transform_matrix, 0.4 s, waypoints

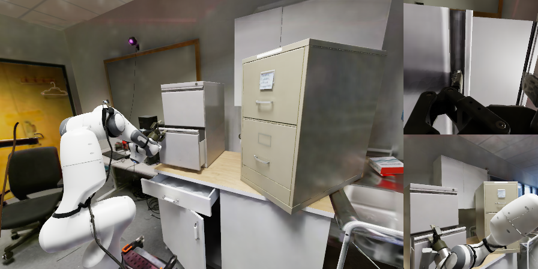R 688 364 376, 87 10 49, -49 -5 87, 81. Camera -168 -551 588, 81 54 -24, 54 -84 -5
matrix: -0.116 -0.486 0.867 0.688 0.993 -0.052 0.103 0.364 -0.005 0.873 0.488 0.376; gripper: 0.081

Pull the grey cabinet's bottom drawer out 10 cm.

matrix: -0.108 -0.495 0.862 0.693 0.994 -0.052 0.095 0.360 -0.002 0.867 0.498 0.360
